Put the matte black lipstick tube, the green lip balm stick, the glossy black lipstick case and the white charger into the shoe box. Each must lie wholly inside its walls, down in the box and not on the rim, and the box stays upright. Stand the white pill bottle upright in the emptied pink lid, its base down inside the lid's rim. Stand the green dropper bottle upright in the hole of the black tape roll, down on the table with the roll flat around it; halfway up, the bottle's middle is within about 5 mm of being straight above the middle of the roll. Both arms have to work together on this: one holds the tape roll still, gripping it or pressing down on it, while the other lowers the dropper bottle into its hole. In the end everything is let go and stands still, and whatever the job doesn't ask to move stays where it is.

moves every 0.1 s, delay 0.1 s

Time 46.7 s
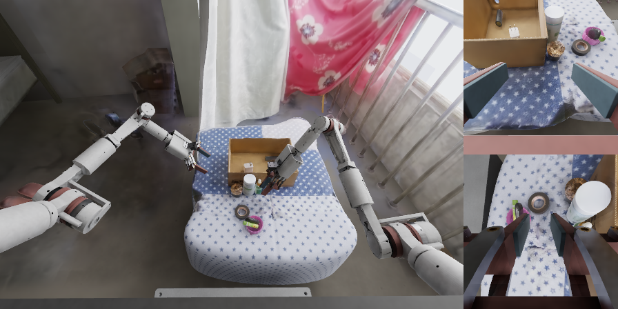C548 R528678359451585481495519598028e590630293 L476677391571570492490499400078e396609314 E500548

R493511477494499506500
R493511480495499505500
R494509484496500504500
R497505491497500502500
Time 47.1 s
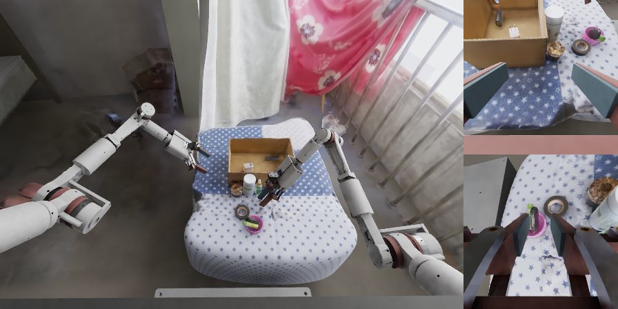C548 R526682350445579473492527596028e590633289 L476677391571570492490499400078e396609314 E500548

R496506495
R495508497
R496507496
R497506497
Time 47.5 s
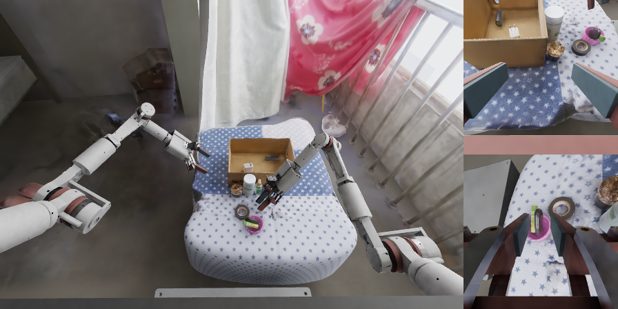C548 R524684348443577471491529595028e589634287 L476677391571570492490499400078e396609314 E500548

R497505498
R497505498
R497505498
R497504498
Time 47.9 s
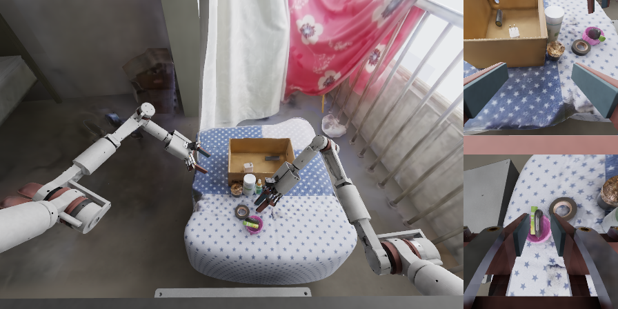C548 R523686347443577471491529595028e589635286 L476677391571570492490499400078e396609314 E500548

R498504498
R499503499
hold
hold
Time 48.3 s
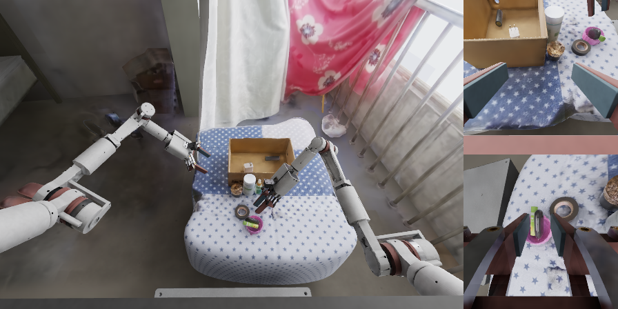C548 R522687347443577471491529595028e588636286 L476677391571570492490499400078e396609314 E500548

hold
R498503498502500497500
R496506496504500494500
R493510493506500491500
R492512492508500488500
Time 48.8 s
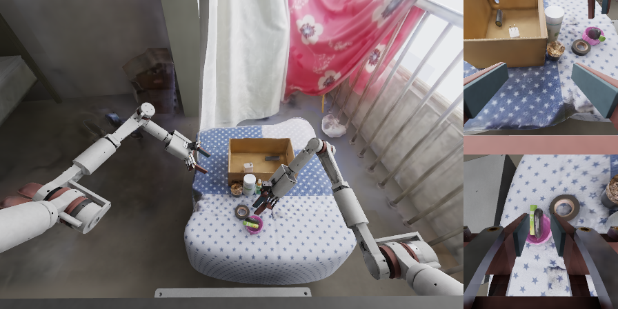C548 R521689346448582475493526596028e587637284 L476677391571570492490499400078e396609314 E500548

R492511493507500490500
R494509494506500492500
R495512495503500496500
R493513495
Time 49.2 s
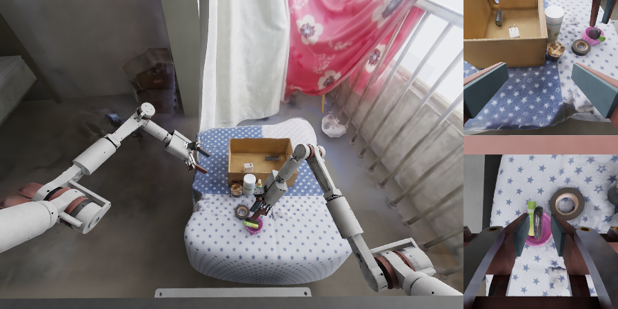C548 R518693343460590483497517598028e585639279 L476677391571570492490499400078e396609314 E500548

R494514496
R494514497
R496508498
R499502499
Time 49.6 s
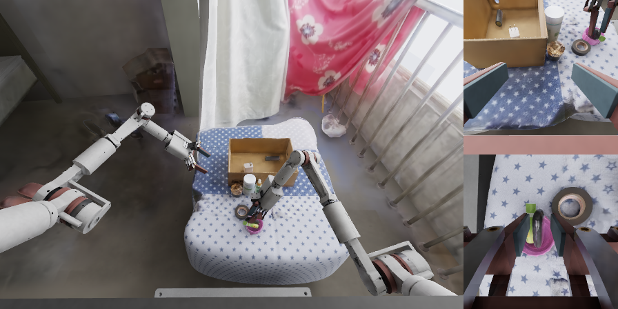C548 R516698342460590483497517599028e584640278 L476677391571570492490499400078e396609314 E500548

R500501500500500500495
R500501500500500500495
R500500500500500500494
R500500500500500500494
